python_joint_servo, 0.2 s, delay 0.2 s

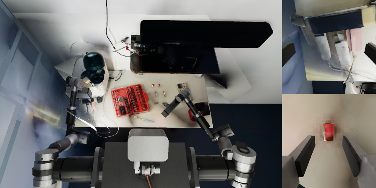R joints 131 -74 -126 -96 40 112 -2, 409 -200 41, 7 8 -99, 71 -71 -1, 32. L joints -111 -86 102 -112 -9 130 -16, 473 424 117, 2 1 -100, -1 -100 -1, 82. Camera -21 26 1234, 44 -2 -90, -1 -100 2
right.servo_j([2.287, -1.285, -2.195, -1.679, 0.703, 1.961, -0.042])
right.gripper.move(0.032)
left.servo_j([-1.939, -1.507, 1.785, -1.948, -0.158, 2.274, -0.283])
left.gripper.move(0.082)

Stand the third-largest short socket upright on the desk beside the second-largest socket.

right.servo_j([2.541, -1.531, -2.351, -1.171, 0.660, 2.248, -0.073])
left.servo_j([-1.932, -1.504, 1.784, -1.952, -0.157, 2.271, -0.281])
